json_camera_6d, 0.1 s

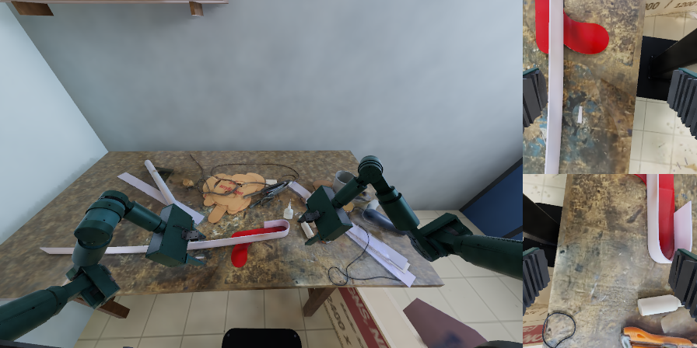R 159 206 630, -43 70 57, -14 -68 72, 80. L -206 251 580, 42 64 64, 14 66 -74, 80. Base. Camera 775, 0 -75 -66
{"right": {"position": [0.159, 0.206, 0.630], "rotation": [-0.892, -0.228, -0.391, -0.143, -0.678, 0.721], "gripper": 0.080}, "left": {"position": [-0.206, 0.251, 0.580], "rotation": [0.899, -0.397, -0.184, 0.138, 0.655, -0.743], "gripper": 0.080}, "base": [0.000, 0.000, 0.000]}

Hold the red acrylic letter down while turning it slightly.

{"right": {"position": [0.159, 0.206, 0.630], "rotation": [-0.891, -0.228, -0.392, -0.143, -0.678, 0.721], "gripper": 0.080}, "left": {"position": [-0.206, 0.250, 0.580], "rotation": [0.899, -0.397, -0.184, 0.137, 0.656, -0.742], "gripper": 0.080}, "base": [0.010, 0.003, 0.000]}
